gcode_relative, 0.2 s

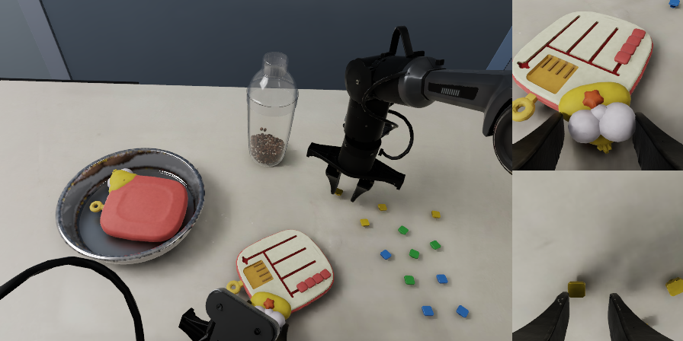R 412 -170 22, -1 -1 -100, -43 -90 1, 28. L 170 -20 25, 73 -42 -54, -50 -87 0, 53. Camera 0 7 509, 68 -2 -73, 3 -100 4

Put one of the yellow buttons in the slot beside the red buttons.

T1 G91 G1 X0.2 Y-0.5 Z-0.3 A0.0 B0.0 C0.0 S28.0
T2 G91 G1 X0.0 Y0.0 Z0.0 A0.0 B0.0 C0.0 S15.9
